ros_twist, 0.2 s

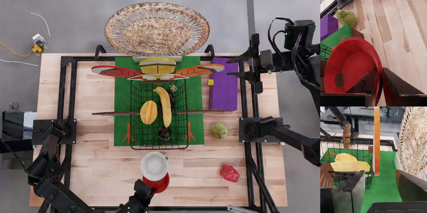R 200 -235 350, 0 94 -35, 100 3 8, 31. L -217 21 225, 31 -62 -72, -82 20 -53, 5. Camera -2 -3 920, 13 -1 -99, 0 -100 1

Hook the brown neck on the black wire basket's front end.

right_twist: {linear: {x: 0.000, y: 0.000, z: 0.000}, angular: {x: 0.00, y: 0.00, z: 0.00}}
right_gripper: {position: 0.032}
left_twist: {linear: {x: 0.029, y: -0.026, z: -0.005}, angular: {x: 0.08, y: 0.05, z: 0.04}}
left_gripper: {position: 0.000}
